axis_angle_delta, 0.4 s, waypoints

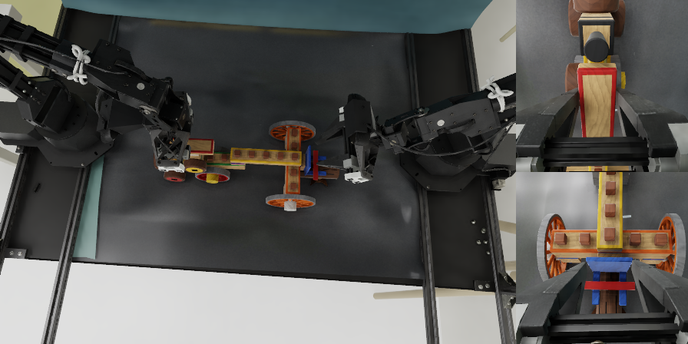R -70 -138 162, -6 74 -67, 100 7 -1, 42. L -76 154 163, -1 1 -100, 100 3 -1, 30. Camera -307 -14 811, 27 1 -96, 7 -100 1

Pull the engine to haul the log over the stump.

right rotation: 0.94 -0.35 -0.04 0.1; gripper: 4.3
left position: -0.5 3.2 -0.3; rotation: 0.33 -0.09 -0.94 0.9; gripper: 0.0
